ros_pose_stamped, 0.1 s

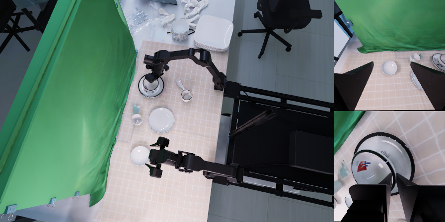R 452 -250 50, 17 21 -96, -50 -82 -27, 7. L 357 290 315, 78 -3 -63, -4 -100 0, 86. Camera 258 353 1322, 5 -29 -96, -98 -19 0
right_pose: {position: {x: 0.4521, y: -0.2495, z: 0.0497}, orientation: {x: -0.953, y: 0.269, z: -0.055, w: 0.126}}
right_gripper: {position: 0.0072}
left_pose: {position: {x: 0.3569, y: 0.2904, z: 0.3152}, orientation: {x: 0.902, y: -0.017, z: 0.431, w: 0.011}}
left_gripper: {position: 0.0858}

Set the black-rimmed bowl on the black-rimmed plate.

right_pose: {position: {x: 0.4529, y: -0.2486, z: 0.0506}, orientation: {x: -0.953, y: 0.269, z: -0.053, w: 0.129}}
right_gripper: {position: 0.0242}
left_pose: {position: {x: 0.3569, y: 0.2904, z: 0.3153}, orientation: {x: 0.902, y: -0.017, z: 0.431, w: 0.010}}
left_gripper: {position: 0.0860}
